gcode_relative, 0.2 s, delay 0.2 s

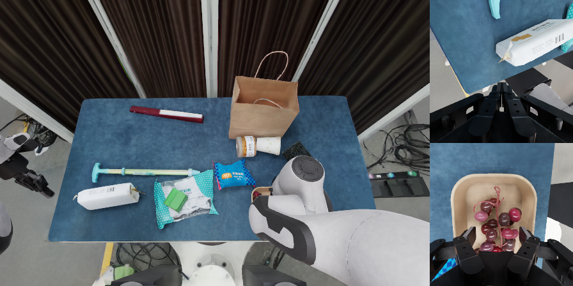R 310 -229 58, -8 0 -100, -100 1 8, 66. L 332 505 150, -42 -38 -82, -11 -88 46, 1. Camera 182 -27 874, 40 1 -91, 0 -100 -1

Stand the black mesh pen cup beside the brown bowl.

T1 G91 G1 X4.9 Y-3.1 Z30.4 A-0.2 B-0.2 C-1.7 S67.9
T2 G91 G1 X0.0 Y0.0 Z0.0 A0.0 B0.0 C0.0 S0.0
